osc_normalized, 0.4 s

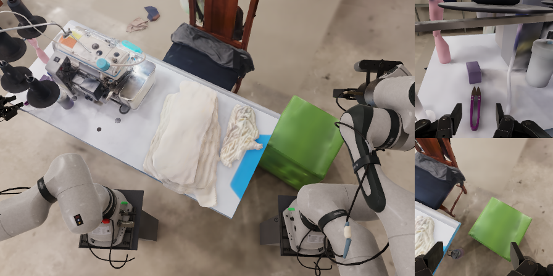R 350 -457 398, 48 1 -88, -1 -100 -2, 89. L 444 870 64, 70 -55 -46, -61 -79 1, 51. Camera -152 -2 1289, 35 1 -94, 4 -100 0

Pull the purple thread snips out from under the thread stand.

[0.000, 0.000, 0.000, 0.000, 0.000, 0.000, -0.99, 0.056, -0.032, -0.046, 0.000, 0.000, 0.000, -0.13]
